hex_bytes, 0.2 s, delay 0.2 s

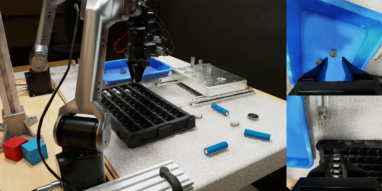R -26 309 872, 0 100 2, 53 2 -85, 23. L -24 317 1098, 1 100 1, 68 0 -73, 40. Camera 375, 0 40 92, 100 0 0

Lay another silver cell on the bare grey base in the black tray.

8128118048017FF807DF47F88117F7800800800977
